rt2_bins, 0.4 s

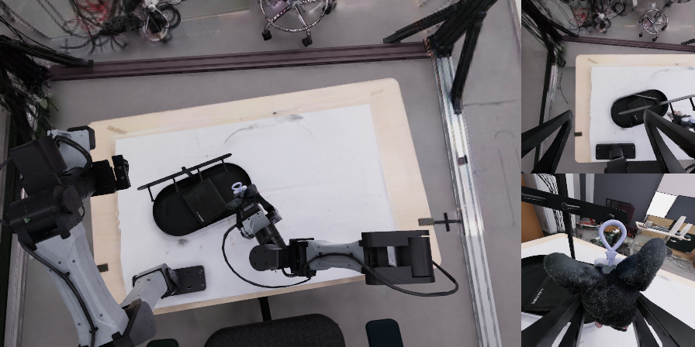R 187 62 117, 91 35 -23, 40 -90 19, 55. L 273 352 308, 46 -1 -89, 1 -100 2, 98. Camera 74 40 1040, 19 -3 -98, -15 -99 0

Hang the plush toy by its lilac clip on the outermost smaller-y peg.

0 134 142 121 141 116 119 124 128 128 128 128 128 128 0
